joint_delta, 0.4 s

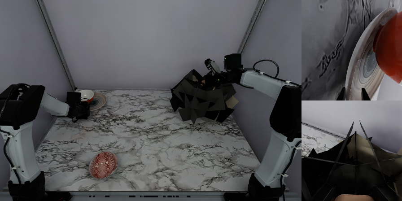R joints 4 108 92 -23 -18 -13, 532 -314 233, 73 36 -58, 44 -90 -1, 48. L joints -2 117 57 19 -1 -92, 498 384 27, 76 -1 -65, 65 1 76, 22. Camera -166 5 668, 77 -2 -64, 0 -100 2

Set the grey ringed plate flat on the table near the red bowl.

R500500500500500500456 L503520511503491499478
